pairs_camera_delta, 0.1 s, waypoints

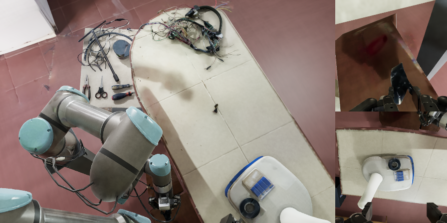R 195 298 654, 42 4 91, -55 -78 29, 87. L -7 433 1215, 7 79 62, -100 8 1, 33. Camera 1149, 0 -32 -95

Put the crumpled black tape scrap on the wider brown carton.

R: grip=+1 | L: position x=+1 y=+17 z=+11 rotation rx=+0.2 ry=+0.1 rz=-0.1 grip=-33
